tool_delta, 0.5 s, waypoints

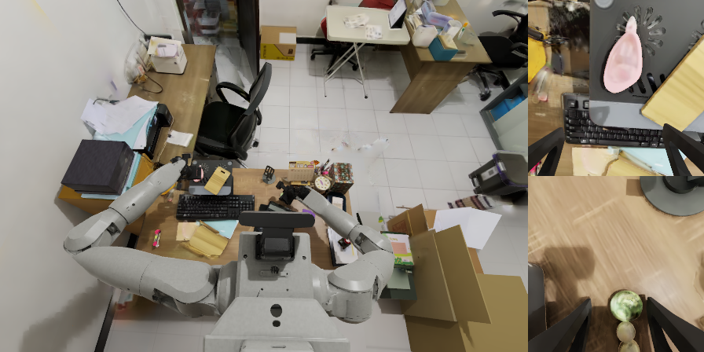R 125 1346 545, -46 84 27, 52 1 85, 51. L -381 1137 567, -1 98 21, 100 -1 7, 89. Camera 1361, 1 89 45, 100 -1 0

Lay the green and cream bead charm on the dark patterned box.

R502505499499500499449 L498499502500499500501
